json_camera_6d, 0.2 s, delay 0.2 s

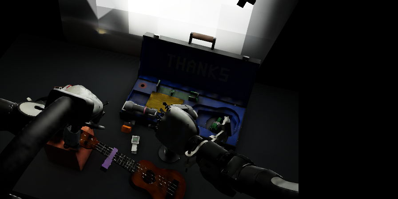R 83 72 954, -17 30 94, -78 -63 6, 33, tips -48 -101 66, -48 -42 71, -30 -74 2, -42 -74 -12, -52 -71 -29. L -170 90 961, 4 72 69, 47 -62 62, 56, tips 8 -110 80, 9 -28 81, 18 -73 14, 36 -72 6, 55 -70 -2. Camera 938, 0 -64 -77
{"right": {"position": [0.083, 0.072, 0.954], "rotation": [-0.608, 0.720, -0.333, -0.777, -0.627, 0.061], "gripper": 0.033, "thumb": [-0.048, -0.101, 0.066], "index": [-0.048, -0.042, 0.071], "middle": [-0.030, -0.074, 0.002], "ring": [-0.042, -0.074, -0.012], "little": [-0.052, -0.071, -0.029]}, "left": {"position": [-0.170, 0.090, 0.961], "rotation": [-0.879, -0.301, 0.370, 0.475, -0.625, 0.620], "gripper": 0.056, "thumb": [0.008, -0.110, 0.080], "index": [0.009, -0.028, 0.081], "middle": [0.018, -0.073, 0.014], "ring": [0.036, -0.072, 0.006], "little": [0.055, -0.070, -0.002]}}

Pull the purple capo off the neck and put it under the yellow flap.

{"right": {"position": [0.033, 0.092, 0.938], "rotation": [-0.605, 0.691, -0.395, -0.770, -0.634, 0.069], "gripper": 0.038, "thumb": [-0.048, -0.100, 0.066], "index": [-0.048, -0.043, 0.071], "middle": [-0.030, -0.074, 0.002], "ring": [-0.042, -0.074, -0.012], "little": [-0.052, -0.071, -0.029]}, "left": {"position": [-0.170, 0.090, 0.961], "rotation": [-0.879, -0.301, 0.369, 0.474, -0.626, 0.619], "gripper": 0.054, "thumb": [0.008, -0.111, 0.080], "index": [0.009, -0.028, 0.081], "middle": [0.018, -0.073, 0.014], "ring": [0.036, -0.072, 0.006], "little": [0.055, -0.070, -0.002]}}
